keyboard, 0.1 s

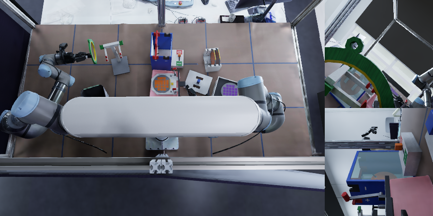R 181 1495 493, -56 0 83, 0 100 0, 36. L -515 1260 649, 99 7 16, 16 -65 -74, 22. Camera 1607, -1 98 21, 100 1 0

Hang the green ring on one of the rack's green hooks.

R> x1 L> d1 f4 w3 x22
